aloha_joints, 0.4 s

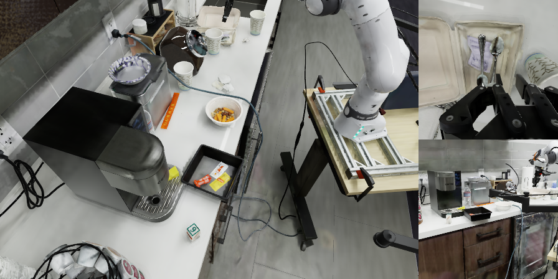R joints -35 41 -25 -72 31 118 -56, 512 -592 140, 24 -2 -97, 18 98 2, 28. Camera 684 716 833, -4 -60 -80, -100 7 0
[-0.608, 0.709, -0.444, -1.252, 0.540, 2.053, -0.984, 0.32]

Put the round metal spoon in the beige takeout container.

[-0.600, 0.707, -0.460, -1.252, 0.530, 2.055, -0.981, 0.32]
